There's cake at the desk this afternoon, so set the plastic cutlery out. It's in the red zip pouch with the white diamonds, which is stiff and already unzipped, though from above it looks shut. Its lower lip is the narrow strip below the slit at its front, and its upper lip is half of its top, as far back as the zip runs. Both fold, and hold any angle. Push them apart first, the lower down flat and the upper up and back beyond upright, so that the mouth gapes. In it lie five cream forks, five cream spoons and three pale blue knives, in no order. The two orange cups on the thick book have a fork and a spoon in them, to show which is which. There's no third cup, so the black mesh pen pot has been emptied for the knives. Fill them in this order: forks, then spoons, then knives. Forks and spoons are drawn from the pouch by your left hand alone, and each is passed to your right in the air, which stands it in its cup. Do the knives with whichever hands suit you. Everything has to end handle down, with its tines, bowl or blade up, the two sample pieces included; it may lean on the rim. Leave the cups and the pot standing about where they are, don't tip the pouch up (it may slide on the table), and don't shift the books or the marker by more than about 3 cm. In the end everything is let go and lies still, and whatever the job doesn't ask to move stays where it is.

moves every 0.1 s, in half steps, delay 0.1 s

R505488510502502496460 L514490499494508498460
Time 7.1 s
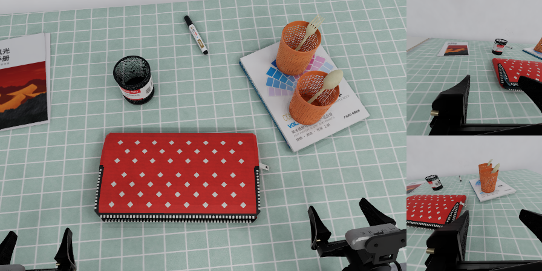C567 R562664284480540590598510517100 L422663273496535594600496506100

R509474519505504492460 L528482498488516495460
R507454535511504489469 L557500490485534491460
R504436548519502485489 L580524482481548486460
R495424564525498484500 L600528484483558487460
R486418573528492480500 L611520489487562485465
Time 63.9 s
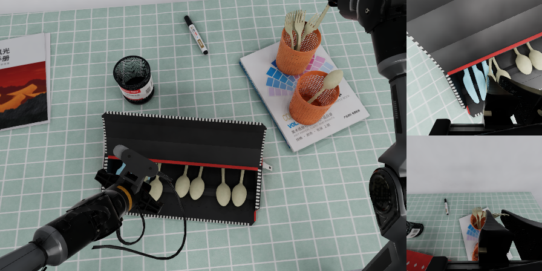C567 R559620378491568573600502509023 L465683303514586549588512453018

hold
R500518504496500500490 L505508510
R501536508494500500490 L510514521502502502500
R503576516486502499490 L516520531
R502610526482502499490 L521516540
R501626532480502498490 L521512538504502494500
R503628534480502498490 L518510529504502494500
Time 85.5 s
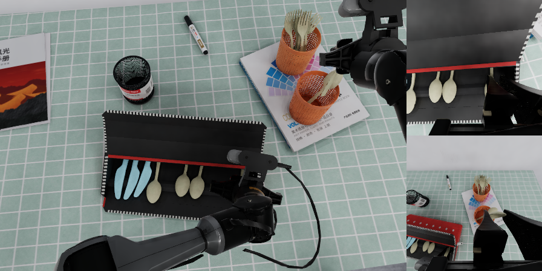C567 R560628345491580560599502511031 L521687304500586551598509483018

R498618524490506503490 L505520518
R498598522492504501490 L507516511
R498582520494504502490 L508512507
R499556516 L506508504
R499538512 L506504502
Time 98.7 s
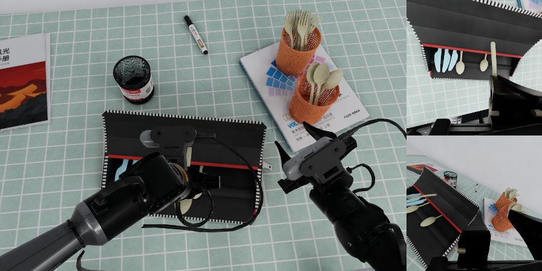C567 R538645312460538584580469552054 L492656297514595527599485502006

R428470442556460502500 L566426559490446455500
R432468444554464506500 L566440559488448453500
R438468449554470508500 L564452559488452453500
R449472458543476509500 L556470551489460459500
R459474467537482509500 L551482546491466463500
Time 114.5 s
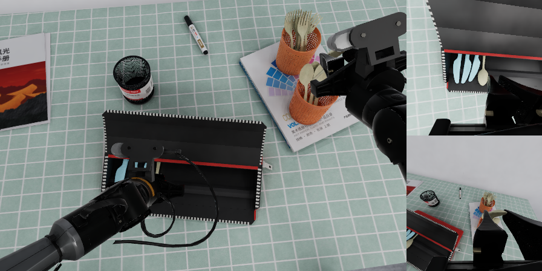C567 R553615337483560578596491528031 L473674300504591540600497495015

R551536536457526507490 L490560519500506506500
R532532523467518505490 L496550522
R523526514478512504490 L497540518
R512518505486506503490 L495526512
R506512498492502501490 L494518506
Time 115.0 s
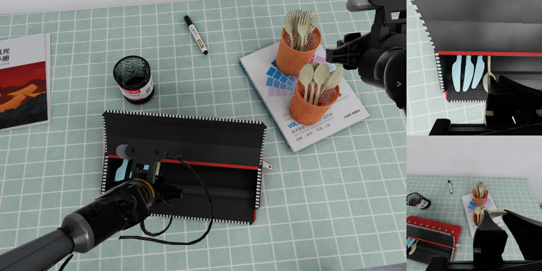C567 R561619344492575566599500513031 L471683302504591541600500491015

R502510496494502500490 L494514502
R502508496 L494512502
R500508496 L494512502
R500508496 L494512502
R500508496 L496508502
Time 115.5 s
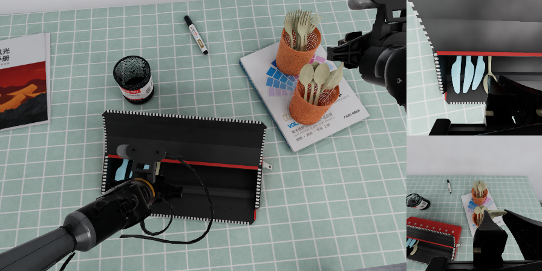C567 R562620344492576565599501511031 L471684302504591541600500490015

R500504498 L496504502
L498502500
hold
hold
hold
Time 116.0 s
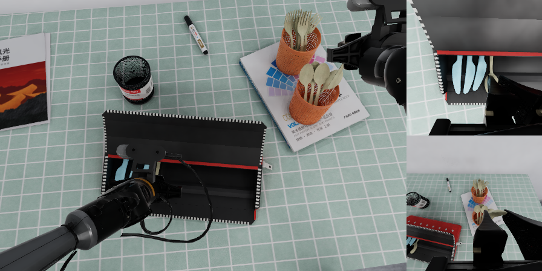C567 R562620344492577564599500512031 L471684303503592540600501491015

hold
R500520502498498500490 L505506510
R498538504496498500490 L508512523
R493578508490496497490 L514516531
R493604513488494497490 L517516537
R491618515488494497490 L516512531
R491618515490494497490 L512510523
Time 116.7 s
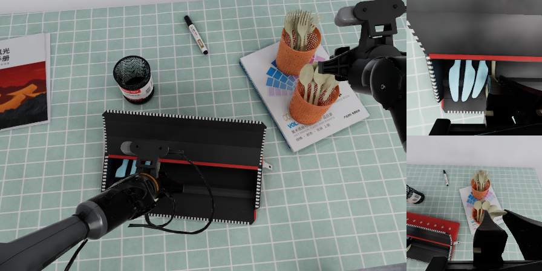C567 R561633344493581558599499513031 L471689306501592539600502492015

R493600515492494499490 L509506517
R493582513494494500490 L509504515
R495556512 L503502512
R497538510 L499500512
R500520506502500500516 L499498510
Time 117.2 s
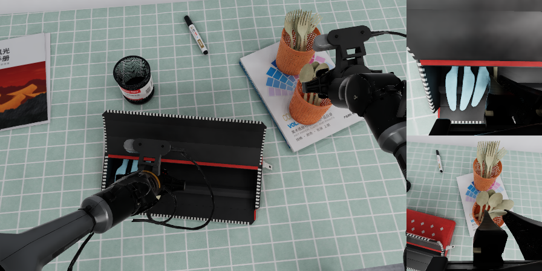C567 R560652346493586551598498518031 L472691308502592539600502491015

R500508504502500502516 L500500506
R500502502502500502514
hold
hold
hold
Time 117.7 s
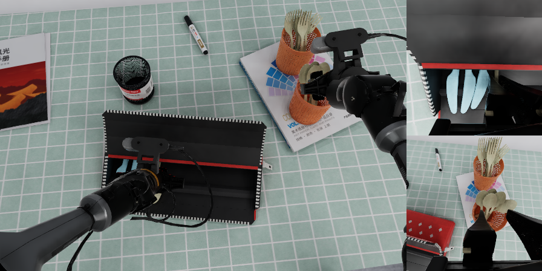C567 R560653346493586551598498518046 L471691309503592540600501491015

hold
R501482492
R503462482
R501438464504498498508 L500498500502500500490
R500420450508496499508 L500498500502500500490
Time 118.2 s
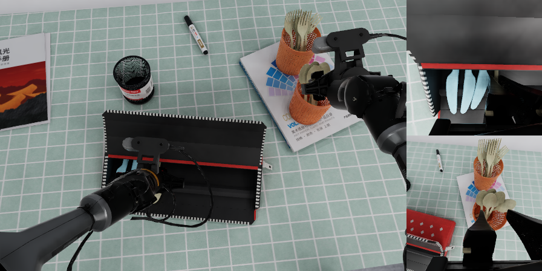C567 R560651345492585552598498518048 L471691309503592540600501491011

R487434441516488497500
R477458434523482494500
R463488431529474490500 L500492494492500499500
R457500436535470489500 L499484490484500501500
R452500442541468489500 L499474486474502502505
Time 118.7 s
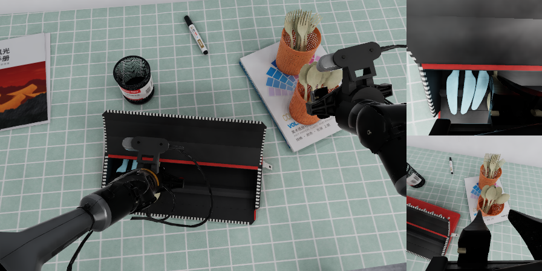C567 R557643333488578561596494527054 L471691309503592539600501491006

R448496446543466489500 L495466484470500504500
R446492448543466491500 L493458459464500503500
R444490447543466493500 L491454433457500505500
R444488449543468495500 L489442409457500505500
R442486449544468497500 L490428395460500503500
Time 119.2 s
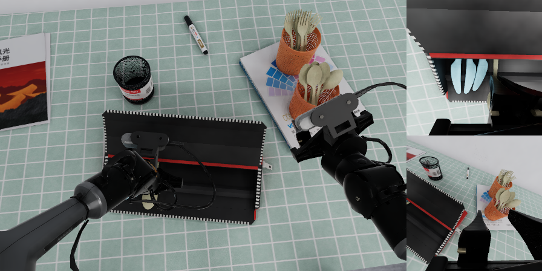C567 R547645321476561576587478545054 L470686302500599517600502491006

R442484449544468499500 L496400419472500500500
R442482451544468499500 L504378448482500497500
R442478451546466502500 L540374497495484482500
R442478451546466502500 L570384528505470468500
R440474449546466506500 L595394548505458456500
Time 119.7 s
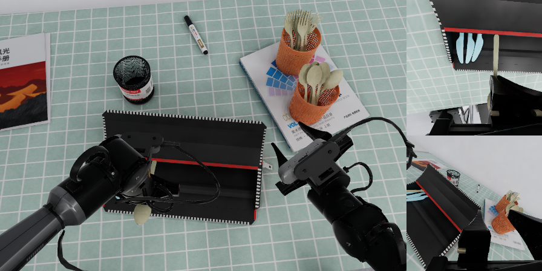C567 R537645311459538583576464554054 L472666292503600504600497496006

R440472449545466510500 L604400554504454452500
R446470452543470511500 L608408559498454452500
R447472456543472511500 L608414561492452451500
R453476460539476511500 L606428561486454453500
R457478464535480511500 L604440558482456454500
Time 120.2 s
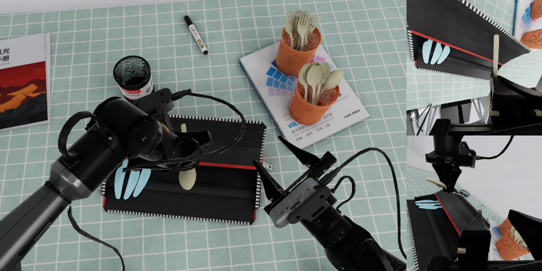C567 R527641303441509580568452556054 L494647305532594513590465526006

R464478469529484510500 L587460547483464463500
R470482474525486510500 L571474538485470467500
R479486482517490507500 L550484526490478475500
R483488487513492507500 L538486521496484480500
R489494489508494503500 L523486514499492486500
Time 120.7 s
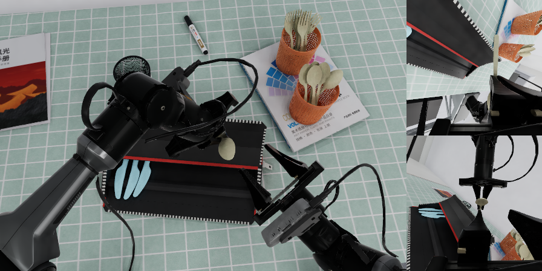C567 R521638299434493575565446553054 L509643314549586514572452550006

R491498491 L513484509501496490500
R492502493 L508484505500498494500
R492502493 L506484504
R492502493 L506486504
R492502493 L504488502
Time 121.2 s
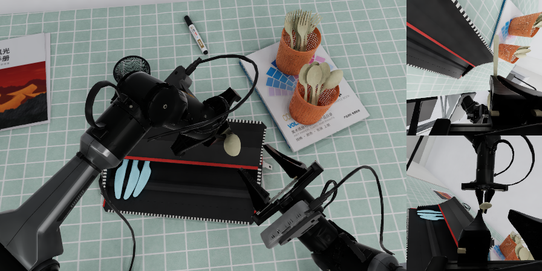C567 R520638299433490574566445552054 L510642316551585515569449552006

R494502496 L502490500
R496502496 L502494500
hold
hold
hold
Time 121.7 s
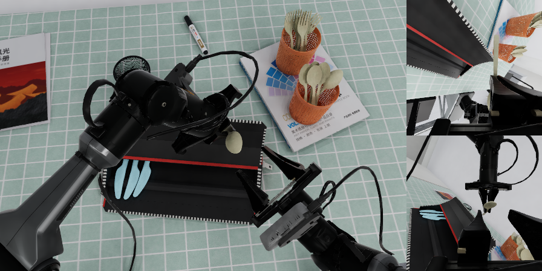C567 R520638298432490573564445553054 L511641316552584516568448552006

hold
hold
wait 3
R487496513498500504500
R476494526
R465488541498502506500
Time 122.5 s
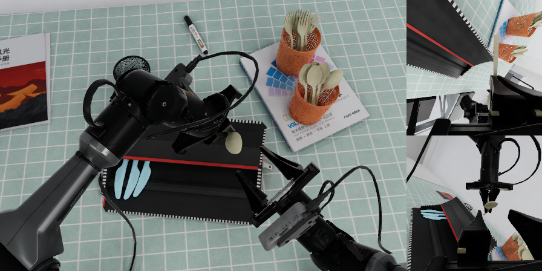C567 R518639299431491572564445554054 L511641316552584515568448552006

R460482549499504508500
R468482544499504508500
R479484534500504506500
R490488521
R497492514
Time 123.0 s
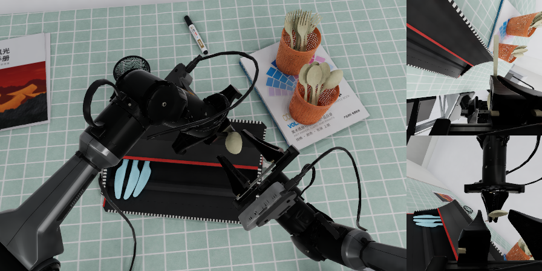C567 R511637306431490572565446554054 L511641316552584515568448552006

R501494508498504502460
R503494508498504502460
R503494508498504502460
R502496504500502502469 L504496502
R502496504500502502469 L502496502
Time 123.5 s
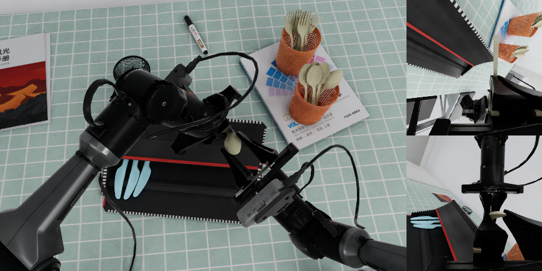C567 R511637306432490573566447553031 L511641316552584514569449552006

R500496504500500500469 L502496502
R500498504 L486484497502500498514
L468470493502500498510
R515492509492504499490 L443490487513504515505
R527488518482508497490 L423520484521508534500
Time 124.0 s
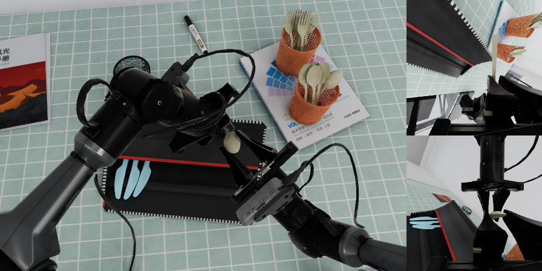C567 R511636307433490573566447554031 L509639316552584516568448552017

R553476536466518493490 L413554485530514549500
R572468550455524490490 L417570487536518555500
R590464559446532492490 L421568488540526553500
R595464564442538493490 L423564486540530553500
R595466562442538493490 L425558484538534551500
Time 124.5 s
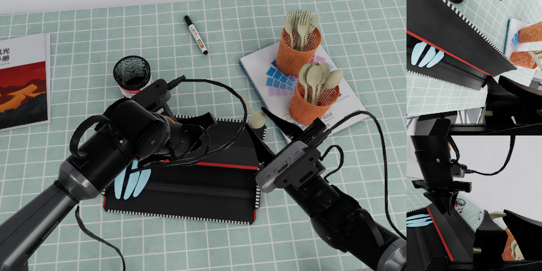C567 R523629315445512582573459555031 L493649312527592529586464535016

R595466562442540495490 L427558482538538549500
R596470560444540502490 L429558480534542549517
R596472558446540504490 L430558476532546547517
R589486561446540504490 L428560470526550546508
R585496563443540506490 L426564466522552548500
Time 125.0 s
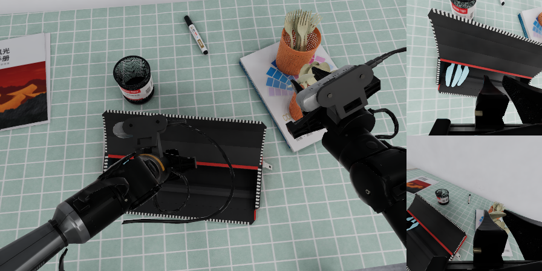C567 R541618328469543585587477544031 L478662307507589545599490505032

R579508560445540510490 L429570460514548545500
R576516558447538508490 L429576458509544543500
R560524551455532508490 L451574484504530528500
R549530544461528507490 L473572512503518514500
R534528531471520506490 L490556525502510506500
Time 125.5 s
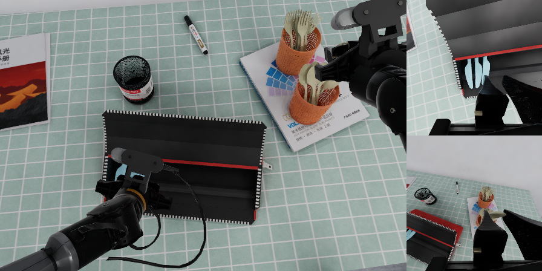C567 R555617340486569571597495524031 L466677300497587550596516478032

R524524522480514504490 L492548521
R515514511490508501490 L491530511
R510508505494504500490 L492518501
R506506502 L490512497
R506504502 L490510495
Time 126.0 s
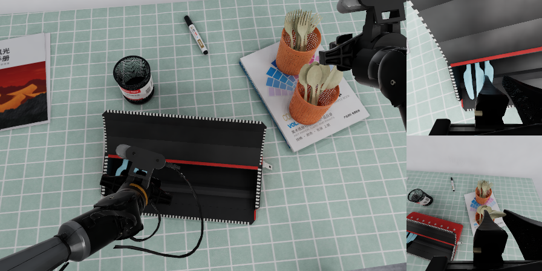C567 R558620344489576564598499518031 L466683304498586551595517475032

R506506502 L490510495
R506506502 L490510495
R506504502 L490510495
R504502500 L494506498
hold
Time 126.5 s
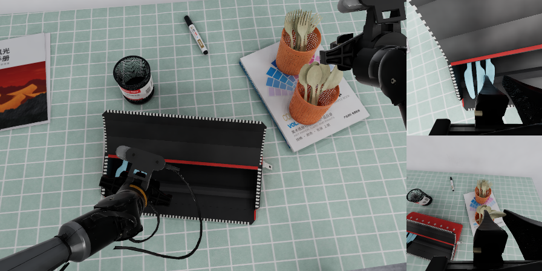C567 R558620344490577563599499517031 L465684304497586551595518475032

hold
hold
R498520502500498498490 L503508512502498500500
R496538504498496498490 L506514523
R491576507494492496490 L509520533
R487600511493488491490 L513518539
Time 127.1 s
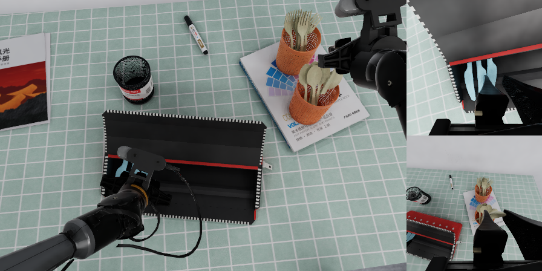C567 R559624344490578562598499518031 L464687305496586550595519475032

R483616513493486491490 L511514535
R483618513493486491490 L510510527
R483600513497488492490 L506506521
R485582513498488494490 L507506517
R487556509500492496490 L503504512
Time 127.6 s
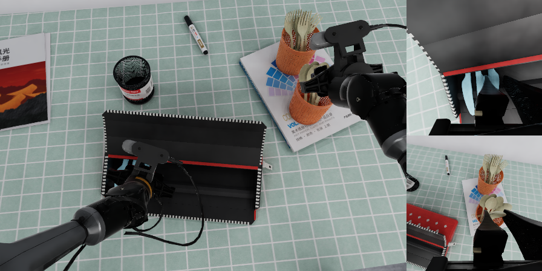C567 R557647345490583555597495525031 L466690310497586551595519475032

R487538507500492496490 L501504508
R492520505502496498516 L502498506500498498481
R492510503502496498516 L502498506500498498481
R492504501502496500513 L502498506500498498491
R492504501 L502498504500498498493
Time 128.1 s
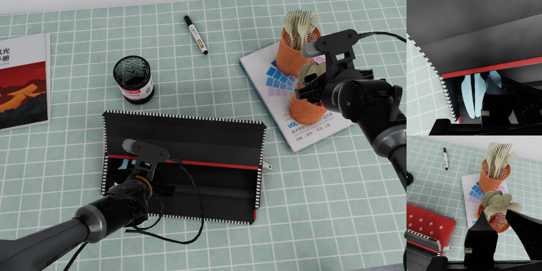C567 R557653346490584554596494527045 L466691310497586551595518475022

R492504499 L502498504500498498493
R492504499 L502498502500500498493
R494502500 L502498502
R497478490 L502498502
R502456478 L502498500
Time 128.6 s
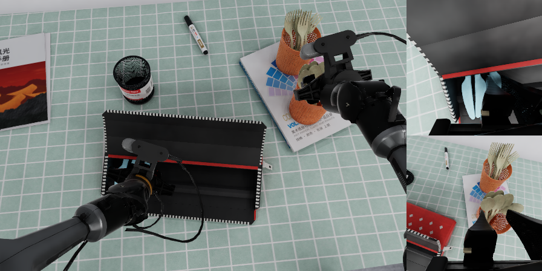C567 R556653346490584554596494528045 L465691311497586551595518475022

R499438458506496498509 L500488498494500502490
R498426444512492497509 L498478494486500505490
R487442435521484494505 L495468488475500508490
R481468430525478490500 L489460483471500510490
R471490432533472489500 L478456450465502511490
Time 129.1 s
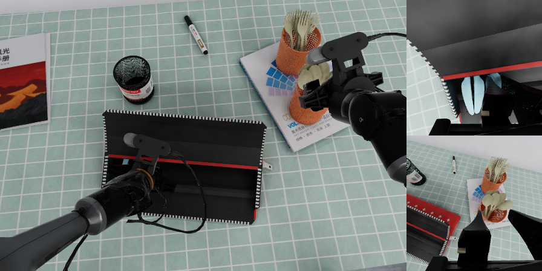C567 R555643337487579559594491533054 L466688310496590543595517474022

R465498439539470487500 L470454419463502513490
R458496443543468487500 L463452391463502513490
R456494444545468490500 L464448377465502511490
R454490446547468490500 L470422391471502510490
R452488448547468492500 L473402412477502508490
